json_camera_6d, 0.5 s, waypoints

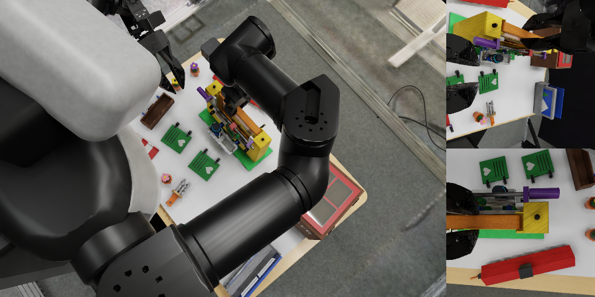R 42 -116 1006, 0 25 97, 76 -63 16, 21. L -131 -174 974, 46 79 41, -75 59 -30, 23. Camera 1142, 0 -25 -97
{"right": {"position": [0.042, -0.116, 1.006], "rotation": [-0.654, -0.732, 0.188, 0.756, -0.633, 0.164], "gripper": 0.021}, "left": {"position": [-0.131, -0.174, 0.974], "rotation": [0.484, 0.170, -0.858, -0.745, 0.594, -0.303], "gripper": 0.023}}

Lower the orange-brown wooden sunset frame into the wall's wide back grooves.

{"right": {"position": [0.040, -0.113, 1.014], "rotation": [-0.655, -0.732, 0.190, 0.756, -0.634, 0.163], "gripper": 0.000}, "left": {"position": [-0.131, -0.174, 0.974], "rotation": [0.490, 0.161, -0.857, -0.734, 0.605, -0.307], "gripper": 0.023}}
